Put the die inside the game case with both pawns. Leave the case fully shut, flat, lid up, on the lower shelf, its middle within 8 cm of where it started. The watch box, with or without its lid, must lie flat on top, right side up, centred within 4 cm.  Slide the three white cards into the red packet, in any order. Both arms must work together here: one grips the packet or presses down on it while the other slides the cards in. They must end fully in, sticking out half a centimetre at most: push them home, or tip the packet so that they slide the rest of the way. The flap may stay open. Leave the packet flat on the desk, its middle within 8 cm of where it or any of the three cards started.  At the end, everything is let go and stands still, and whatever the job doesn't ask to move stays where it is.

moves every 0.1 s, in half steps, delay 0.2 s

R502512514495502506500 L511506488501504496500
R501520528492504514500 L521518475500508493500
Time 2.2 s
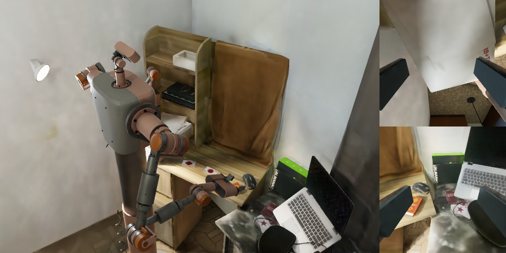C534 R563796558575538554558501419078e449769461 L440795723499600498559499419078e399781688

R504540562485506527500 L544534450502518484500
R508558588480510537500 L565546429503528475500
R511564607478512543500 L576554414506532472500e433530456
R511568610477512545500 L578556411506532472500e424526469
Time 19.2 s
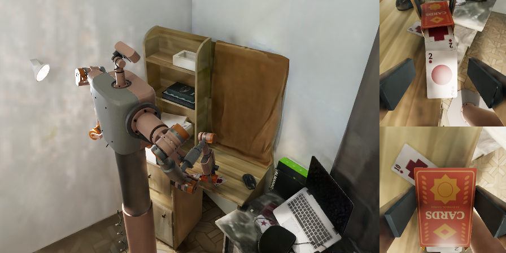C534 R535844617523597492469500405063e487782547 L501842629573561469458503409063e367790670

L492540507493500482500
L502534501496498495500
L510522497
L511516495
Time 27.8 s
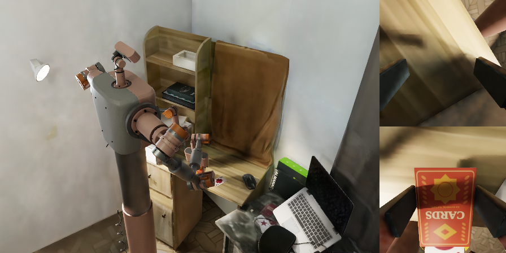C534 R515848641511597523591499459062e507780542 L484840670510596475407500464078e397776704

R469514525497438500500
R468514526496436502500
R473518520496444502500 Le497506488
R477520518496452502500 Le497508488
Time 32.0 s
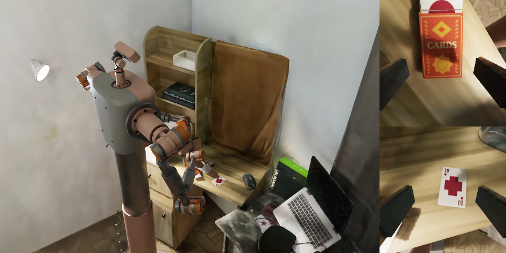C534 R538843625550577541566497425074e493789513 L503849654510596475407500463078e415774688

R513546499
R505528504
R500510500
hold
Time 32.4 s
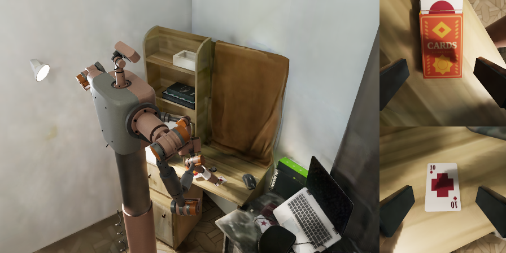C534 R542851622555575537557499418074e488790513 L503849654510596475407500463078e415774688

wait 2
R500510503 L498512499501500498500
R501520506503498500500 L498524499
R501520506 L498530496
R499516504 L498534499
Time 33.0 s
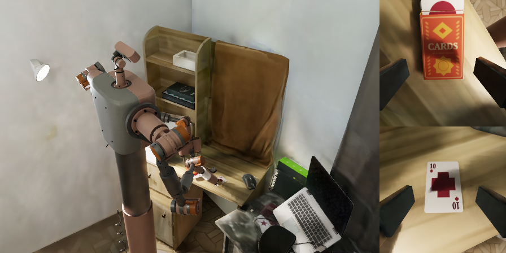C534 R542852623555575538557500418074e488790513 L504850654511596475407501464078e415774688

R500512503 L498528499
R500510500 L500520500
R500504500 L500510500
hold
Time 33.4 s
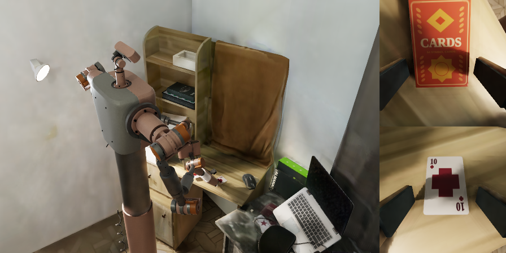C534 R542856624554574539558500418074e488790514 L503856654510596476407501464078e415775687

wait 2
R500504500498498499500
R500506500
R500506500
R500506500
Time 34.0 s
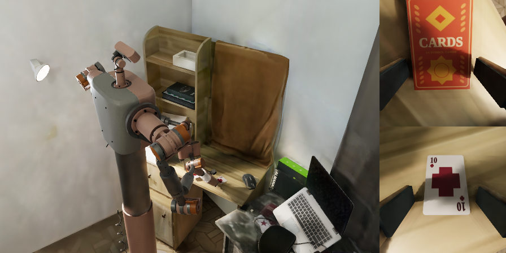C534 R542856624555574539558500419074e489790514 L503856654510596476407501464078e415775687

R501504498500498500476 L500500500498500499478
R500504497500498500476 L500500500498500499478
R500504497499500502491 L498500499500500500491
L500498500500500500494
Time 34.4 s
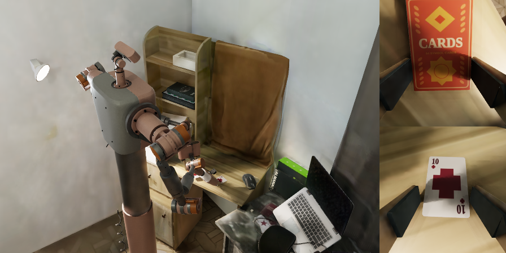C534 R542856625555574540559500420057e489790514 L503857654511596475407501464063e415775687

L500500500500500500494
L500500500500500500494
R500500500500500500506 L500500500500500500504
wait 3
R498470499500498500500
R497438498500496500500
R483450493501474498500
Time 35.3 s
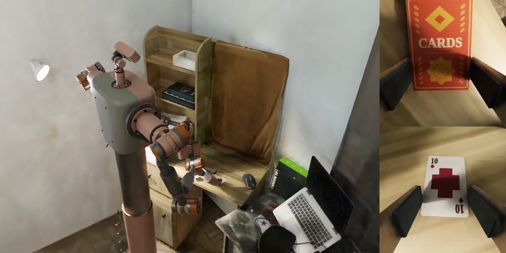C534 R542856624554574540560500420055e490790513 L503856653511596475407501464062e415775687

R469474488501452498500
R464494478500444500500
R462498477500442500500
R464498478500442500500
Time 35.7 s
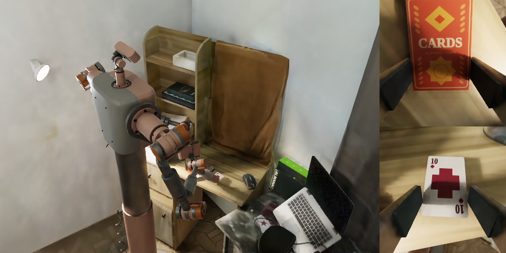C534 R537849622544574551577499436055e497788503 L503856653511596475407501464062e415775687

R463500476500440500500
R463498476500440500500e594454450
R465498474500442500500e586452464
R463500476500444500500
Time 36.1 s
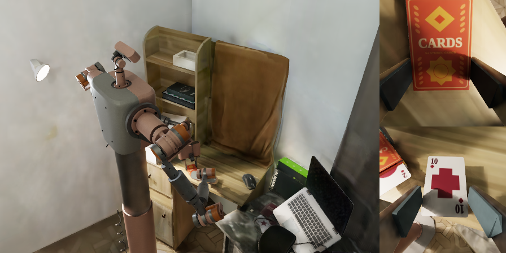C534 R528849618518574565597498475055e516781489 L503856653511596475407501464062e415775687

R464500478500442500500
R470510493500456500500
R473518510499470502500e504504525
R481518523499486502500e465530524
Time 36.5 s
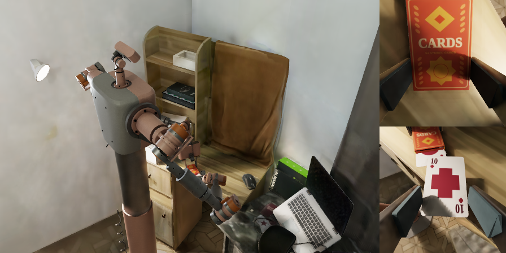C534 R520848615490574567598497517055e533772486 L503856653511596475407501464062e415775687

R484518528
R493510520
R497502508e486510505
Re488506499
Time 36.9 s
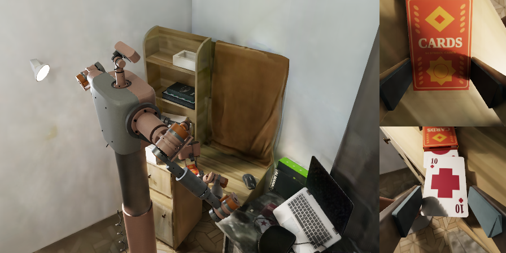C534 R516852619483574565596498526055e532774490 L503856654511596475407501464062e415775687

hold
hold
hold
hold
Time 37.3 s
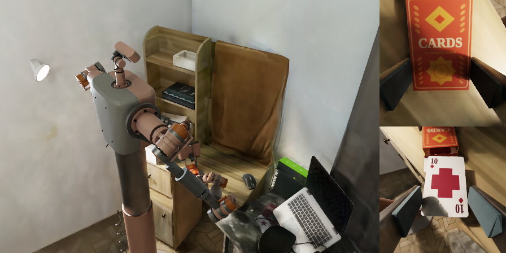C534 R516852619484574565596498526055e530775491 L503856654511596475407501464062e415775687

hold
hold
hold
hold
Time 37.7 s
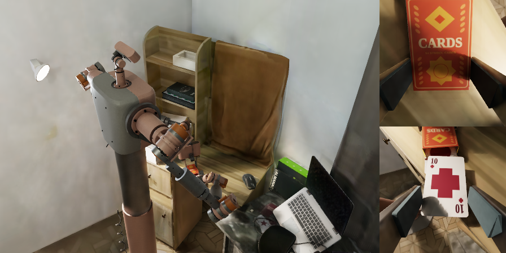C534 R516852619484574565596498526055e530775491 L503856653511596475407501464062e415775687

R495504504
R490510507503500500500
R489510512e461522506
R493508512e454526508
R492502514
R492500511
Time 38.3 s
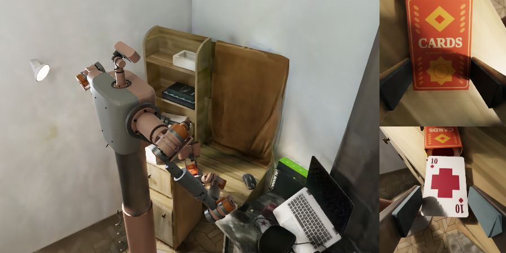C534 R514854621484573566596497527055e526777492 L503856653511596475407501464062e415775687

R489500512e467516511
R486502512e460520510
R490500517499494502500
R496500519500488500500
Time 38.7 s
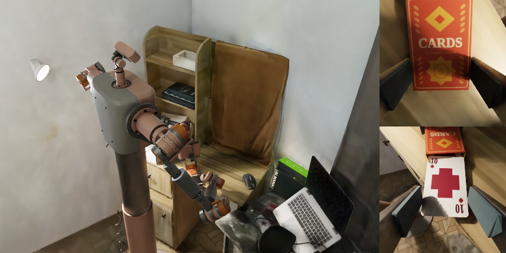C534 R513854623484573566596497527055e522780494 L503856654511596475407501464062e415775687

R499500524500486500500
R501500528499484502500e500504540
R498500533499488502500e490508545
R492498538500494503500
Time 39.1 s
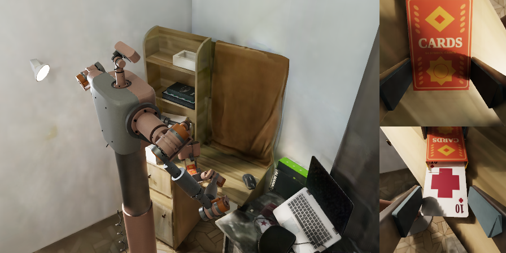C534 R512854627478574564594497535055e521781499 L503857653510596475407501464062e415775687

R490500535
R489500532
R489500522
R494500515e481508516
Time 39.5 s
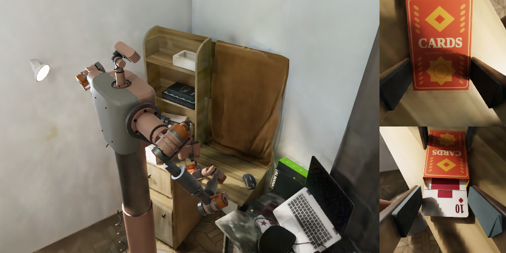C534 R511854634475573563592498540055e520782506 L503857653511596475407501464062e415775687

R497502508e483508510
hold
hold
hold
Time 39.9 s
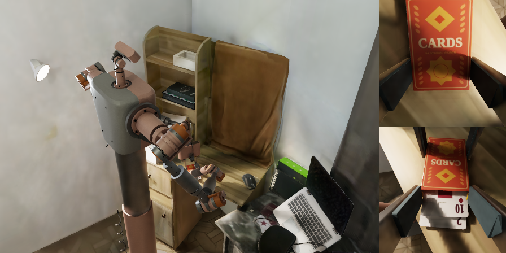C534 R509854637475573563592498540055e518783510 L503857653511596475407501464062e415775687

hold
R500500500500500500517
R500500500500500500517
R500500500500500500506
hold
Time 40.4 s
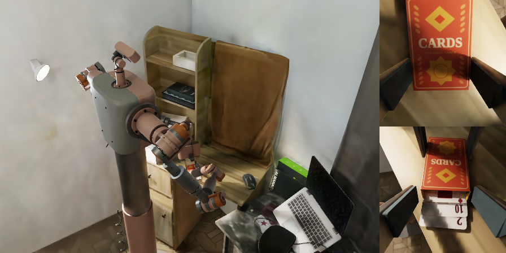C534 R509854637475573563592498540068e518783509 L503857653511596475407501464062e415775687

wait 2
R513472479498502499500
R521446461497504500500
R563458442489520502493
R598484428480536503493
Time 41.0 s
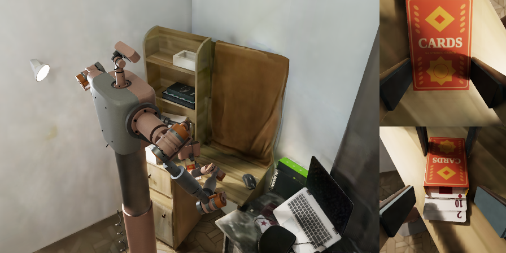C534 R511851634475574562592499539071e519783507 L503857653511596475407501464062e415775687

R615498421474542501491 L500468500498498496500
R617500422473544503492 L500436503496496495500
R617500425475544504490 L502438507487484481500
R617502425475544504492e513492489 L504456515478470466500
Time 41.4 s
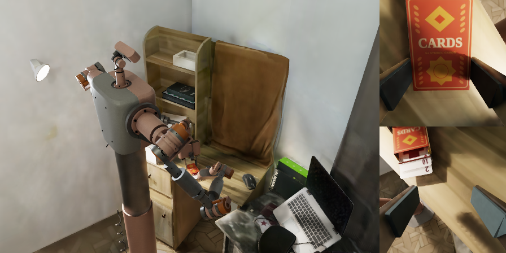C534 R529848619488583555599506513061e523780498 L504852653513596474407502463062e412776687

R617502425473544503490e514492498 L496468519473466463500
R614500425472546504492 L495468521474466464500e375536508
R616500424474546505489 L496468519474464464500e382530492
R618500423475544504491 L496468519473466463500
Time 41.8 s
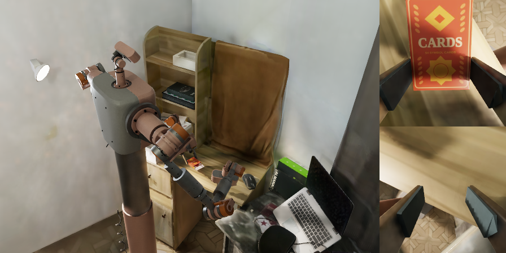C534 R552848604500592540597509479048e527778496 L505842655539585465418515444062e394782690

R618502423472544504490 L495468516473466463500
R617500425472546504492 L496468519473464463500
R602512436478540503491 L495468516473464463500
R587524445480534503493 L494468518472466464500
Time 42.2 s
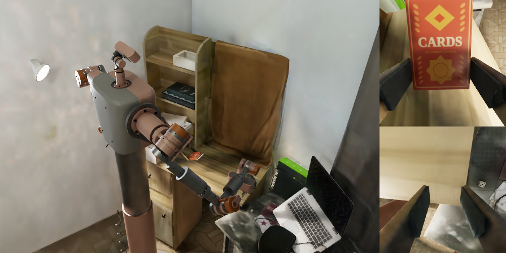C534 R576849587507598520585505447035e533774499 L505835659569563464440522423062e372787686

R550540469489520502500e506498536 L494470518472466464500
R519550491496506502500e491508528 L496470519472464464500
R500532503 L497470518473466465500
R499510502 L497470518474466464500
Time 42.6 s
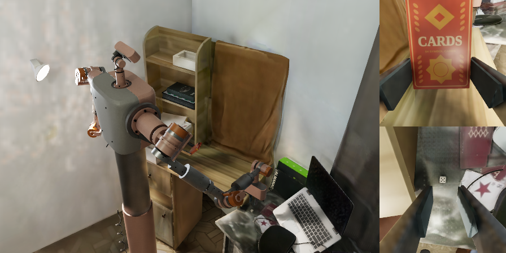C534 R591855579508599507572499431028e538771506 L506826663591534474467518407062e357788679

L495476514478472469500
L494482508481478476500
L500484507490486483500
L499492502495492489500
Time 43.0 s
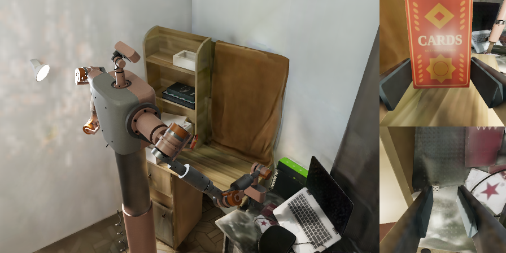C534 R590858578507600507572500431028e537772507 L505821667599508493492505400062e353787684

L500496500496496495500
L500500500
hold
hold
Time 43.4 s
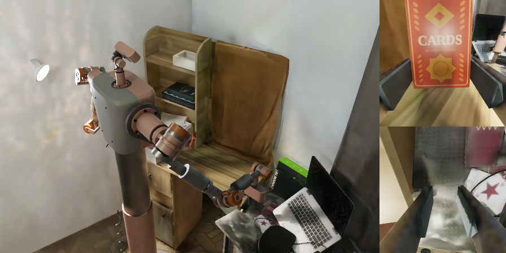C534 R590858578507600507572500431028e537772507 L504819668600501498498501400062e355787685

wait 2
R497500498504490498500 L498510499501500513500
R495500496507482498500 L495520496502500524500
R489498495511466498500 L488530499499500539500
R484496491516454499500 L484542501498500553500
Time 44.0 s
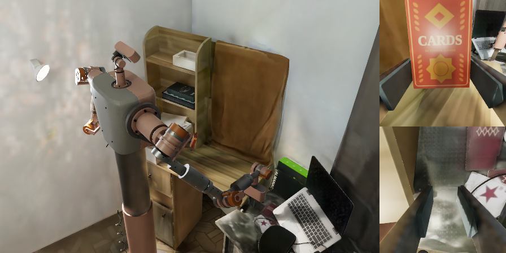C534 R590857579507599509576500434028e537772506 L505820667600507497497503400062e355787677

R484496488517450497500 L476552505497498562500e581464242
R485498487517450497500 L471564509501496570500e571478383
R484498488518450499500 L478558503507500568500
R482498487518450499500 L479550502510504564500
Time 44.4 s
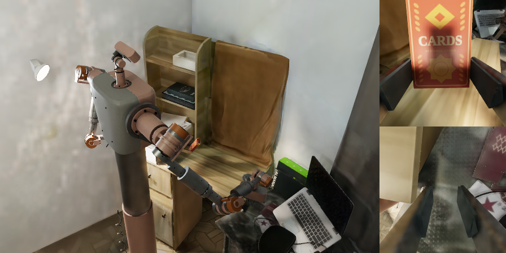C534 R587857578504597522593504465028e536772496 L503829666591541495495500400062e361786637

R483496485518450499500 L488540499506506559500e569516558
R485496487518450499500 L488542499507508558500e581516572
R485498487516452499500 L488544499507506558500
R484498488516454499500 L490542500507506558500
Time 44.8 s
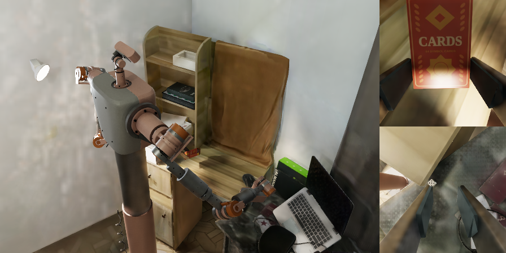C534 R584855576494593535600504505028e535771489 L498840666563578496494500400062e374787640

R487498491513462499500 L494542501505504544500e581496572
R490498493512470501500 L499542502503504530500e557496567
R494498495507480500500 L498540503502504514500
R495500496504488501500 L499536502
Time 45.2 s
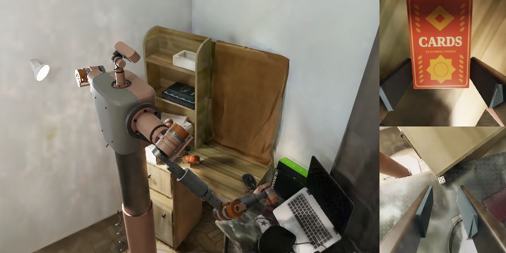C534 R580855574483589541593501537028e536770487 L496849665532595498491501400062e390787653

R497500498502494501500 L498524499e496504546
L497516500e496504559
L498508506
hold
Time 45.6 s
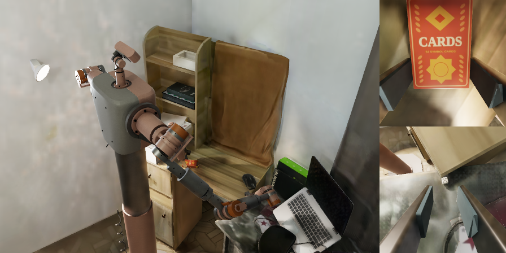C534 R580855574479588542589499545028e537769488 L495856665528596498491500400062e392787660

hold
hold
hold
R498512506500498500500 L500500500499500502514
R496524512500494500500 L500500500500500500513
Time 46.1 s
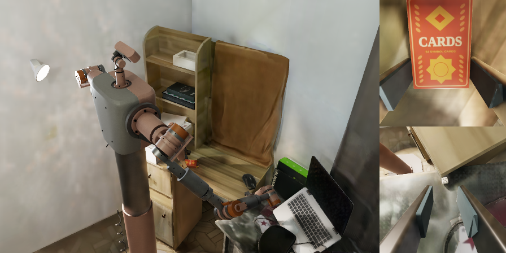C534 R580855574479588542589500545028e537770488 L495856665528596498490501401062e392787664

R491536518500492500500 L500468500500500500505e500500540
R491542523500492500500 L500436500502500501500e504498555
R491544523500492500500 L496406522522504494500
R492542521500492500500 L490390540540506490500
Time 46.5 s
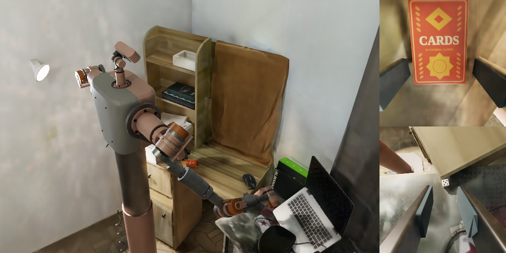C534 R579860576477588541588500548028e537771493 L495853665527596498491500400075e392787667

R491536518 L487384548551508488500e493500537
R490532517 L483386550557508487500e494498538
R492526511 L481388553557510487487
R493520510 L481388553557508487487
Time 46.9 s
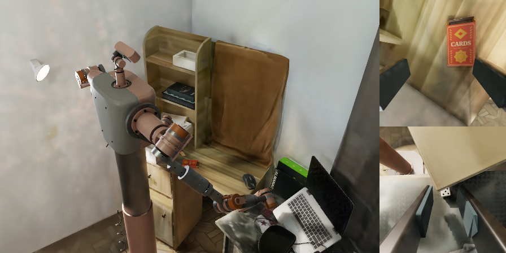C534 R577868580476588540585500552028e537772500 L493831673534591524488529405075e391787674

R495514506 L471398560557508487482e472506511
R496508505 L461406563557508487486e453508510
R500504503 L446416570555506486482
L440424575557508487486
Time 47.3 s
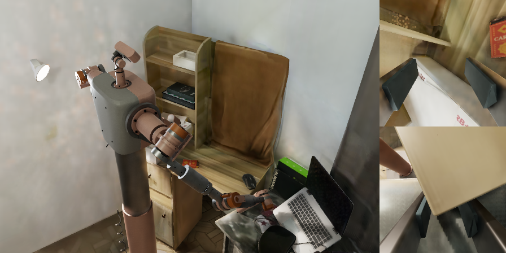C534 R576872582476588540585500552028e536773503 L488808686545570556488566426054e387787680

R500500500500500500481 L438426578558508488482e401502534
R500500500500500500482 L436426577558508488485e396496537
R500502500500500500494 L434428576555506489481
L435426579555506489485
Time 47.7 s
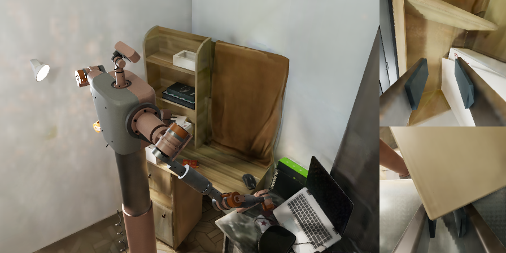C534 R576872582476588540585500552014e536773504 L476792700553538576492591460029e372787688

L456438574547506490481e421470561
L476450569538506493485e433474537
L498470563520502497500
L519482556507500500500
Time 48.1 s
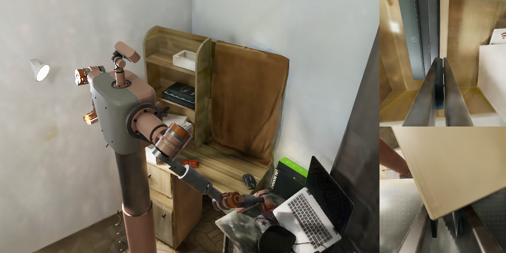C534 R576872582475588540585500553013e536773504 L466778715559505581499600494000e356782700

L522490538e496506485
L515490526e489514465
L505498514
L501500506
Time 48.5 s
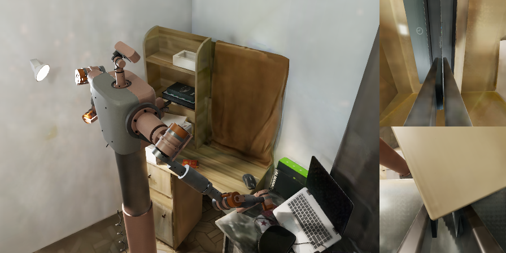C534 R576872582475588540585500553013e536773504 L469774725560500580500600500000e352780703

hold
hold
R505486494
R508470486
R513454479
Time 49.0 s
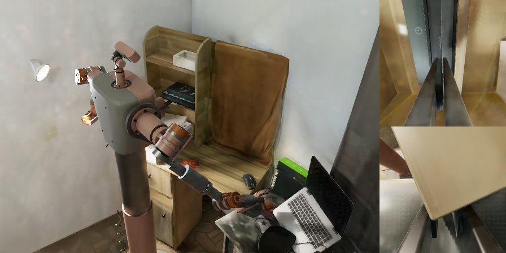C534 R576872582475588540585500552013e536773503 L470774726559500580500600500000e351781700

R516444475500500500506
R519438471
R519438471
R516424475
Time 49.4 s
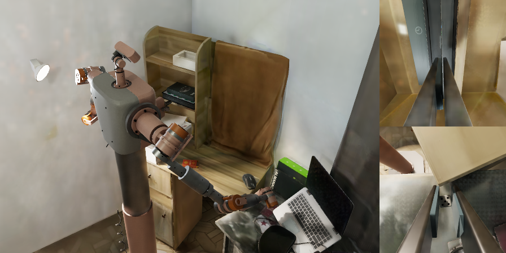C534 R578863578476588540585500552013e538771497 L470774726559500580500600500000e351781700

R514410478
R509422487
R506440492
R504468495
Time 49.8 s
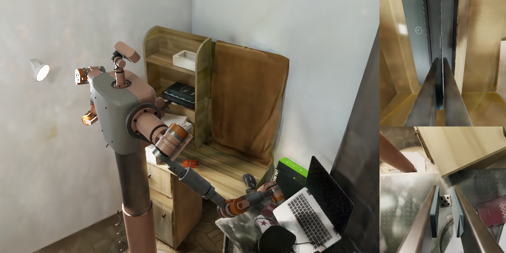C534 R581848573475588540586500552013e540767489 L470774726559500580500600500000e351781700

R501488498
hold
hold
hold
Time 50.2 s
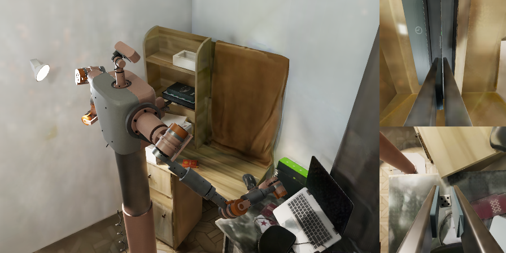C534 R582842572476588540585500552013e541766486 L470774726559500580500600500000e351781700

R500502507500502500500e499502502
R497508528500506497500e496506512
R494514555502510494500e493512522
R487518589504512491500e490518537
R481516617507516490500e488522551
R472510646511518488500e484526563
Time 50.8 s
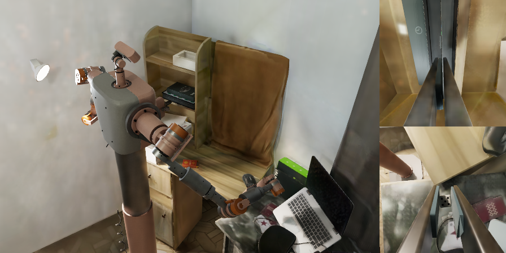C534 R582843580481589542589497546013e540767489 L470774726559500580500600500000e351781700

R461500668517520487500e479526569
R447482687524520488500e474526575
R429462701532520491500e471526580
R413438709538520493500e466524584
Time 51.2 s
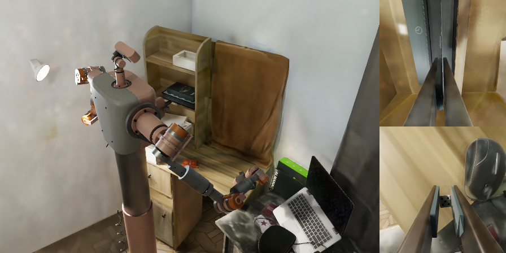C534 R576845610495585552594487531013e536772502 L470774726559500580500600500000e351781700

R395412713544516498500e460520588
R376388709549512501500e458516588
R361366696552510506500e456512584
R348350676555506510500e455508578
